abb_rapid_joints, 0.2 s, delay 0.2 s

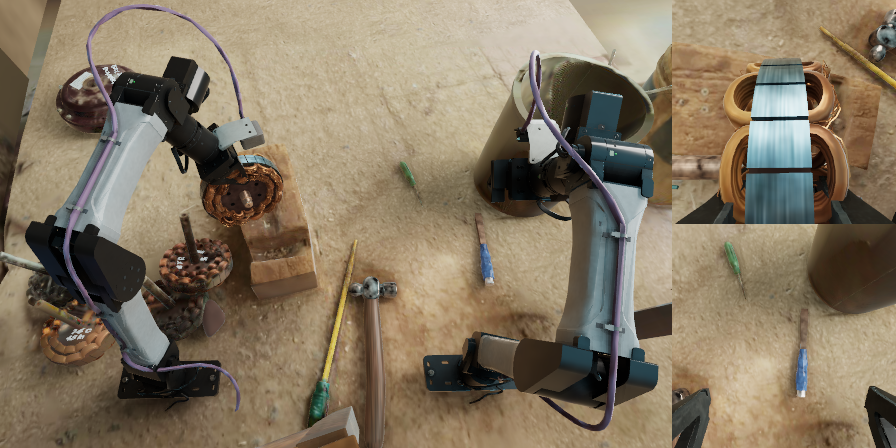R joints -14 74 90 -78 -7 -12, 276 -360 318, 49 0 -87, -1 -100 0, 90. L joints -15 106 115 -88 23 48, 341 151 276, 7 -43 -90, -91 -40 12, 32. Camera -119 -30 904, 48 -1 -88, -2 -100 -1
T_ROB_R: MoveAbsJ [-14.0,73.7,90.0,-77.5,-6.6,-11.7], vmax, fine, tool0;
T_ROB_R: g_MoveTo 89.6;
T_ROB_L: MoveAbsJ [-15.3,105.8,115.0,-87.5,23.2,47.5], vmax, fine, tool0;
T_ROB_L: g_MoveTo 32.2;

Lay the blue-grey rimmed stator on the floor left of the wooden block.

T_ROB_L: MoveAbsJ [-9.3,104.2,121.0,-82.4,23.1,46.5], vmax, fine, tool0;
T_ROB_L: g_MoveTo 0.4;
